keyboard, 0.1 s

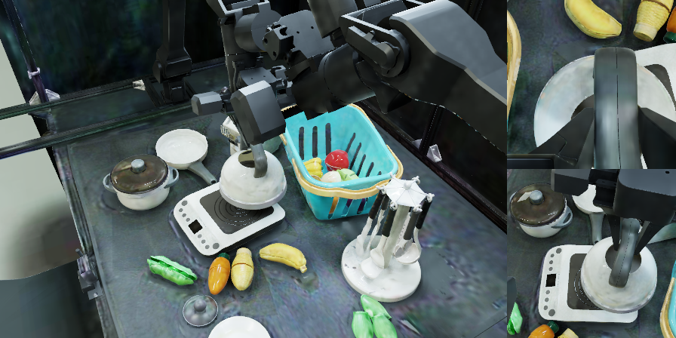R 34 332 490, -43 67 61, 82 0 57, 86. L 3 477 608, 14 90 -40, -94 -1 -35, 17. Camera 672, 0 67 74, 100 0 0

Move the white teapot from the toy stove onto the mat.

L> a1 s1 x17
